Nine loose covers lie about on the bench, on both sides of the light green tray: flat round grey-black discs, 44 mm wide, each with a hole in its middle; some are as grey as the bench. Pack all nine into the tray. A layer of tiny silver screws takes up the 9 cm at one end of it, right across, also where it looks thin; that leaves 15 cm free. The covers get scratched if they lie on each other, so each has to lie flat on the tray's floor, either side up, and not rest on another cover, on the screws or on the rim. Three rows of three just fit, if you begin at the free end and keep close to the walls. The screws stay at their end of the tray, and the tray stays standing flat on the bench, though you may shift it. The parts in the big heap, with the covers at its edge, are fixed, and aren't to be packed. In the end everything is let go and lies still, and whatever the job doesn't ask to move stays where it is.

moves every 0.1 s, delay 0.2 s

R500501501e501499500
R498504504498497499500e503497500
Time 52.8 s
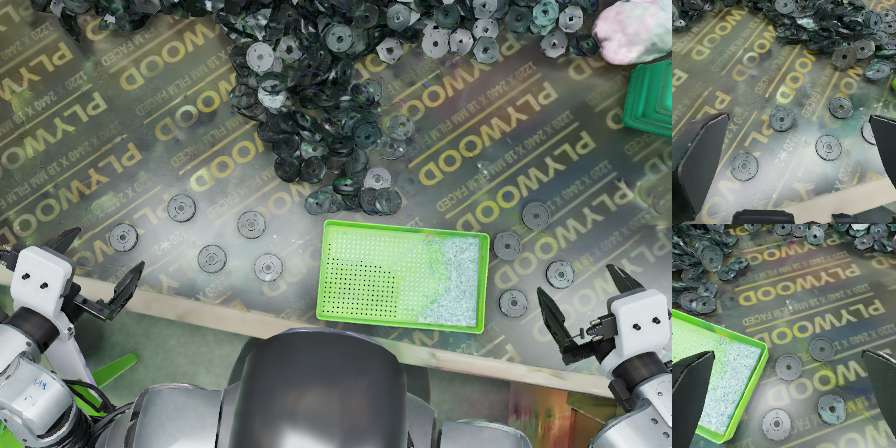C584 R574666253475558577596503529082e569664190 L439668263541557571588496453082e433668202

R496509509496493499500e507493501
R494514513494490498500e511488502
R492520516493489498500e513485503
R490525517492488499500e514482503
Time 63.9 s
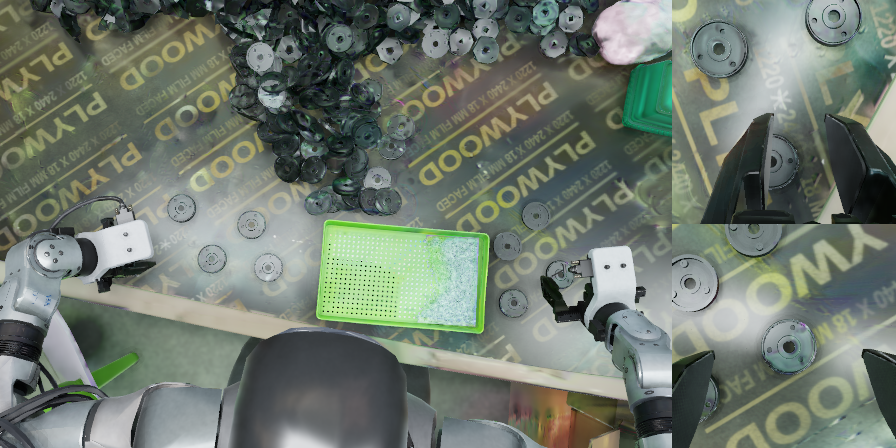C584 R591708254496588548600501507082e583637199 L441708262547588509524497403029e421646216

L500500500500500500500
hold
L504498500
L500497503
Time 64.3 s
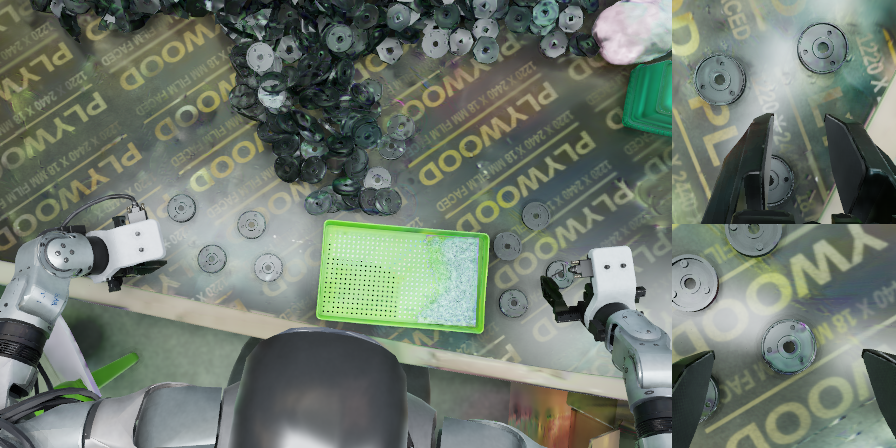C584 R591708254496588548600501507082e583637199 L445706262548587508522497403029e420643217

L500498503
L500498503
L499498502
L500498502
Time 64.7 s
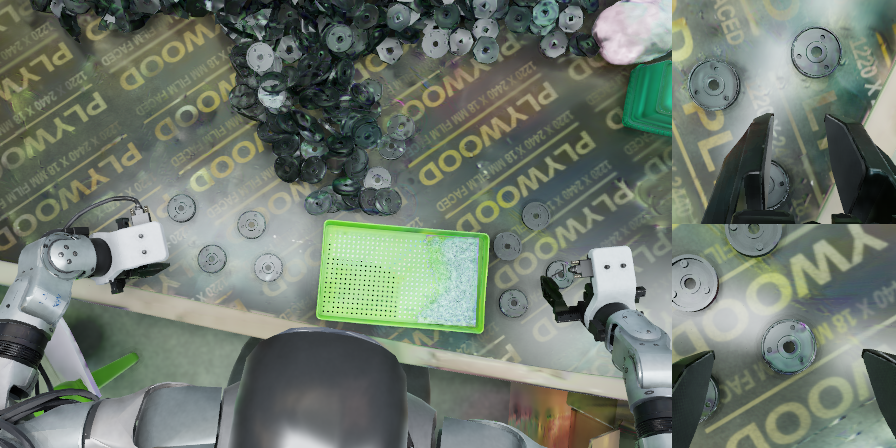C584 R591708254496588548600501507082e583637199 L445706262548587508522497402029e420643216

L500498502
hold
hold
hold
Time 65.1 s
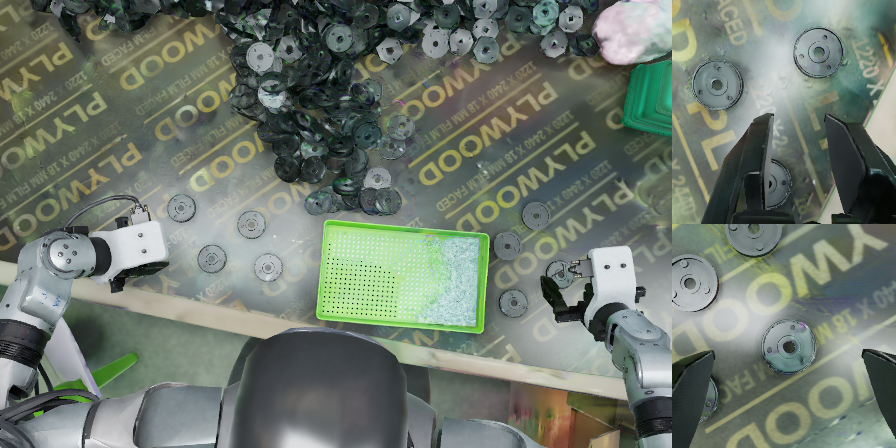C584 R591708254496588548600501507082e583637199 L445705262548587509522498402029e420643216

L495497501500502500522
L489495501501504500522
L486492502501505500513
L485498502501505500511
L485504501501505500510
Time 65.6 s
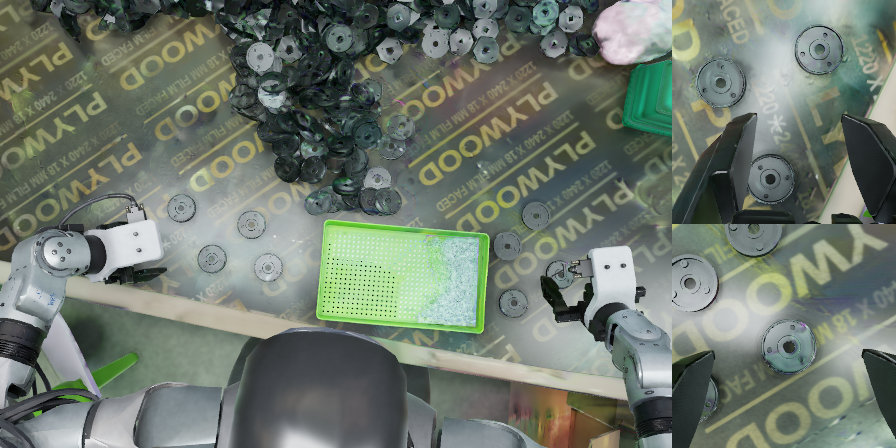C584 R591708254496588548600501507082e583637199 L443704263549587508520498402049e420643217

L486510500500505500506
L487513496499505501500
L488514495498504501500
L489513494498504501500
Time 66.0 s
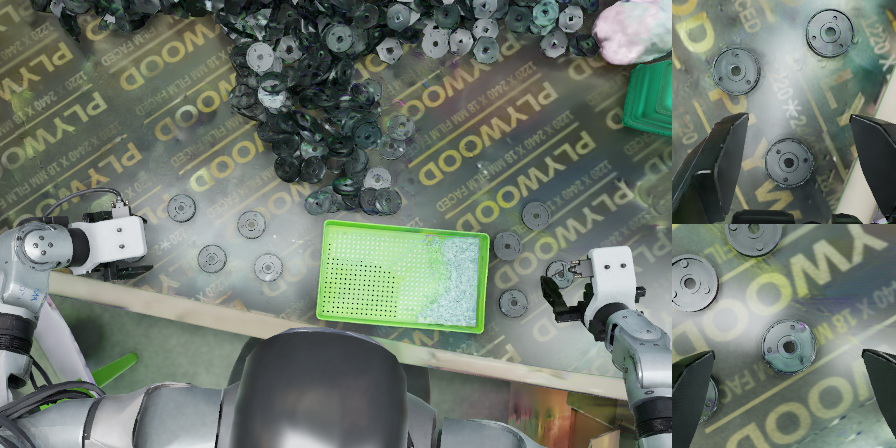C584 R591708254496588548600501507082e583637199 L439704265550586508514501401059e421645218

L490512495499503500500
L491511495499503500500
L493510496499503501500
L494509496498503501500
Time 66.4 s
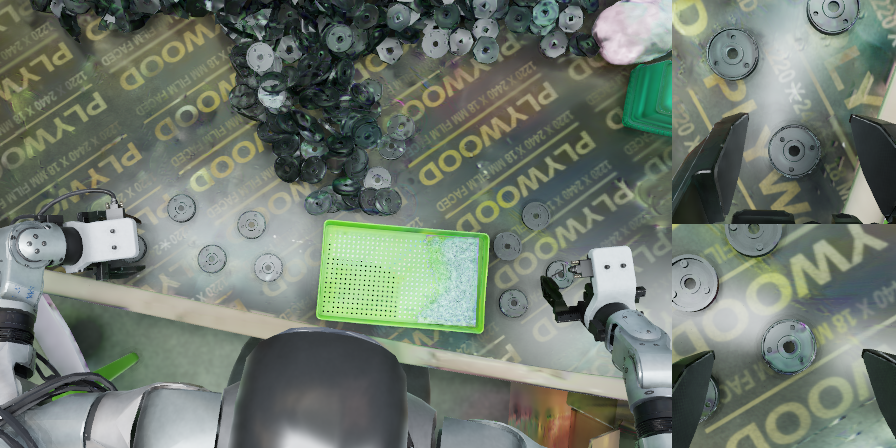C584 R591708254496588548600501507082e583637199 L436707265550587506511501401059e421649220

L494508496498503501500
L495507496499503500500
L495507496
L496507496
